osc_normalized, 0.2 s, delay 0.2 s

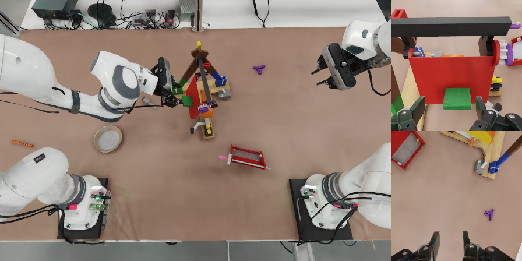R 337 -382 394, 28 12 -95, 86 41 31, 32. L 381 91 215, 13 -67 -74, -98 -18 -1, 72. Camera -53 19 934, 35 1 -94, 0 -100 -1

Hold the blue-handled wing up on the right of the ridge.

[0.000, 0.000, 0.000, 0.000, 0.000, 0.000, 0.24, 0.024, -0.149, 0.251, -0.037, 0.053, 0.072, 0.26]
